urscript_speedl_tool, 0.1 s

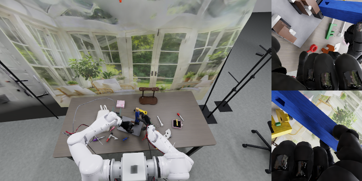R 12 1100 596, -96 -1 29, -29 0 -96, 21, tips -16 -134 205, -5 -157 197, -10 -118 108, 4 -116 106, 15 -113 97. L -73 1151 493, 7 96 25, 95 1 -31, 50, tips -30 128 201, -13 179 193, -8 128 111, 4 125 96, 20 119 86. Camera 1268, -1 76 65, 100 1 0

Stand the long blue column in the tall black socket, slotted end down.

speedl(in_tool([0.010, 0.000, -0.001, 0.00, 0.00, 0.00]), a=5) # right
rq_move(255) # right
set_thumb([0.000, 0.000, 0.000]) # right
set_index([0.000, 0.000, 0.000]) # right
set_middle([0.000, 0.000, 0.000]) # right
set_ring([0.000, 0.000, 0.000]) # right
set_little([0.000, 0.000, 0.000]) # right
speedl(in_tool([0.000, 0.000, 0.000, 0.00, 0.00, 0.00]), a=5) # left
rq_move(112) # left
set_thumb([0.000, 0.000, 0.000]) # left
set_index([0.000, 0.000, 0.000]) # left
set_middle([0.000, 0.000, 0.000]) # left
set_ring([0.000, 0.000, 0.000]) # left
set_little([0.000, 0.000, 0.000]) # left
